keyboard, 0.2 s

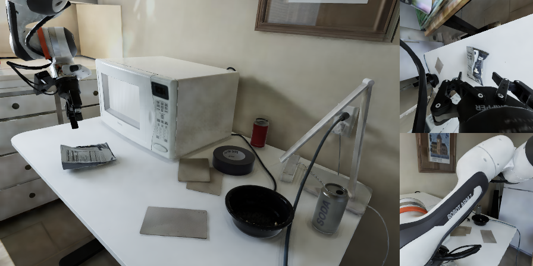R -402 356 839, 35 80 -49, -49 61 63, 89. Camera 479, 3 39 92, 100 -7 0

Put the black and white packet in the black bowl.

> d5 f28 s5 e1
